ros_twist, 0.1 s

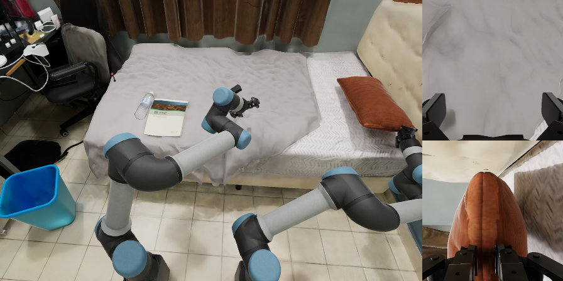R 638 -936 636, 99 -14 -7, -7 0 -100, 13. L 682 -201 664, 51 -49 -71, 12 -78 62, 85. Camera -211 -69 1475, 64 4 -76, 7 -100 0

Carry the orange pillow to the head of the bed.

right_twist: {linear: {x: -0.005, y: -0.032, z: -0.031}, angular: {x: 0.00, y: 0.00, z: 0.00}}
right_gripper: {position: 0.000}
left_twist: {linear: {x: 0.002, y: 0.048, z: 0.001}, angular: {x: 0.14, y: 0.03, z: 0.00}}
left_gripper: {position: 0.085}
